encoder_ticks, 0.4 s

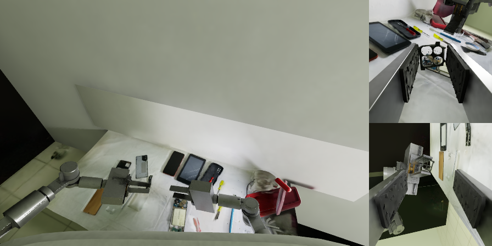R joints 105 -96 -94 -59 77 66 -9, 411 41 152, 26 94 -23, -9 -22 -97, 48. L joints -98 -71 118 -76 -100 63 82, 436 171 135, 5 -96 -27, -96 -12 26, 27. Torso joints 57. Base. Camera 59 -2 904, 73 1 -69, 2 -100 1
3243,954,978,1375,2922,2794,1943,48,928,1236,3386,1178,906,2767,2983,27,57,0,0,2048

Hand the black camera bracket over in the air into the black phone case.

3250,922,998,1484,3019,2816,1788,48,843,1161,3346,1400,842,2972,3246,1,57,0,0,2048
